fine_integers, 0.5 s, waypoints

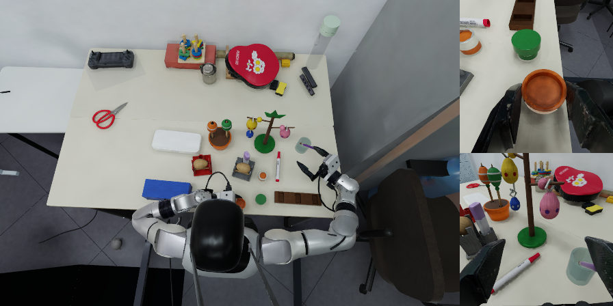R 324 -279 151, 69 71 -17, 72 -70 -1, 82. L 153 -44 43, 1 -87 -49, -100 -2 2, 41. Camera -5 -18 1004, 35 2 -94, 6 -100 0
32363,-27859,15067,-19221,-8024,-16073,8247,15332,-4383,4282,15980,-15571,9135,4126

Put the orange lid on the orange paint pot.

32370,-27868,15046,-19220,-8021,-16073,8256,18633,-4737,8440,16063,-8766,8858,0
